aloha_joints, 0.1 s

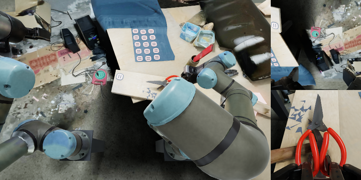R joints 47 -99 138 -113 -71 50, 343 -301 73, 4 42 -91, 99 -10 -1, 29. L joints 72 -126 111 -103 -81 -16, 378 339 424, 47 1 -88, -1 100 1, 88. Camera -17 -35 898, 36 -1 -93, 0 -100 1
[1.257, -2.196, 1.945, -1.799, -1.422, -0.277, 1.00, 0.812, -1.723, 2.403, -1.973, -1.244, 0.880, 0.33]

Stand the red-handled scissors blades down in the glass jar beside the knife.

[1.257, -2.196, 1.945, -1.799, -1.422, -0.277, 1.00, 0.813, -1.750, 2.380, -1.927, -1.243, 0.881, 0.00]
